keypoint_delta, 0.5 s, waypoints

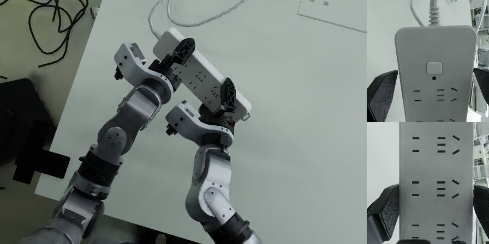R 62 805 205, 10 42 90, 47 -82 33, 69. L -11 788 276, 39 54 74, 49 -80 33, 82. Camera 915, 0 98 18, 100 0 0

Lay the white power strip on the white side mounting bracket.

R500500500520466514481533487 L501501500479532487519467514
